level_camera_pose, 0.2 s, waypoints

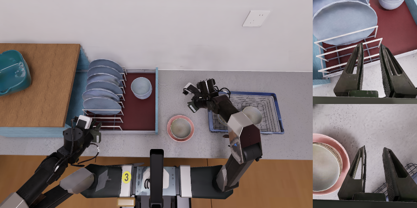R 182 851 365, -29 87 39, 70 -9 71, 20. L -251 754 220, 25 55 80, 95 0 -30, 20. Camera 1025, 0 92 38, 100 -1 0
R546713341471587539570491571020 L437689305525555580595500470020

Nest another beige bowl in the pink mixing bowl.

R569715335469588535590515541020 L437688305525555580595500470020
